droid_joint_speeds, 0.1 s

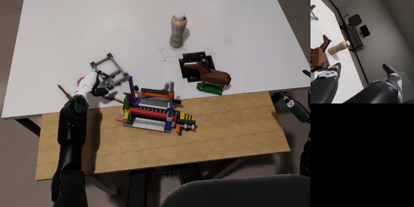R joints -7 -34 -16 -22 -14 0 -7, 426 -341 316, 85 53 -1, 25 -38 89, 72, tips -1 73 174, -2 158 178, -14 100 120, -32 100 120, -50 102 118. L joints -42 21 -4 32 30 10 -26, 618 206 79, 30 -73 -62, 95 30 11, 39, tips -1 95 166, -5 148 175, 7 102 116, 26 106 115, 44 111 111. Camera 117 64 872, 44 -3 -90, -8 -100 0

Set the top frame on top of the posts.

[0.00, 0.00, 0.00, 0.00, 0.00, 0.00, 0.00, 0.24, 0.000, 0.000, 0.000, 0.000, 0.000, 0.000, 0.000, 0.000, 0.000, 0.000, 0.000, 0.000, 0.000, 0.000, 0.000, -0.25, 0.00, -0.19, 0.12, 0.29, 0.66, -0.27, 0.73, 0.000, 0.000, 0.000, 0.000, 0.000, 0.000, 0.000, 0.000, 0.000, 0.000, 0.000, 0.000, 0.000, 0.000, 0.000]
